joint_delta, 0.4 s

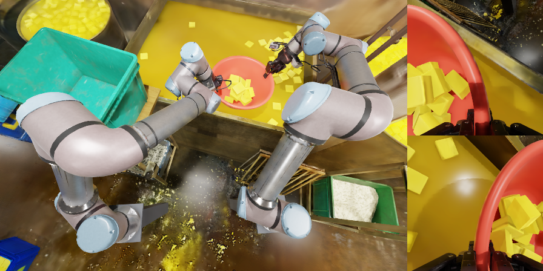R joints 68 -50 64 -89 -72 -40, 716 -412 221, -10 38 -92, -25 88 39, 18. L joints 48 -55 82 -136 -102 -59, 626 -110 220, 11 -38 -92, -25 89 -39, 18. Camera 111 -4 953, 34 -4 -94, -5 -100 3

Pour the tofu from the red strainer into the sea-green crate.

R517475512510504517483 L513463526516496513482
